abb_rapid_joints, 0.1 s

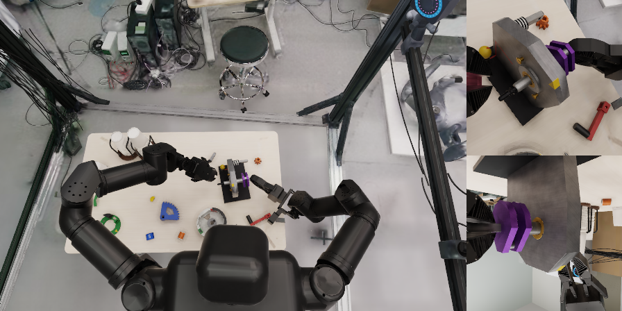R joints 103 -139 -36 -94 11 14 -63, 423 -89 90, 58 81 0, -1 0 100, 10. L joints 72 131 51 -111 32 10 -35, 420 89 146, 4 -48 -88, -87 41 -27, 10. Camera 48 -5 1288, 38 0 -93, 0 -100 -1
T_ROB_R: MoveAbsJ [103.1,-139.0,-36.1,-93.7,11.4,13.7,-62.9], vmax, fine, tool0;
T_ROB_R: g_MoveTo 10.2;
T_ROB_L: MoveAbsJ [72.0,130.9,51.4,-111.4,31.8,10.2,-34.7], vmax, fine, tool0;
T_ROB_L: g_MoveTo 10.3;

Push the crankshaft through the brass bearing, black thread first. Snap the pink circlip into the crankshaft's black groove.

T_ROB_R: MoveAbsJ [103.2,-139.4,-36.4,-94.4,11.2,14.7,-62.4], vmax, fine, tool0;
T_ROB_R: g_MoveTo 0.0;
T_ROB_L: g_MoveTo 0.0;
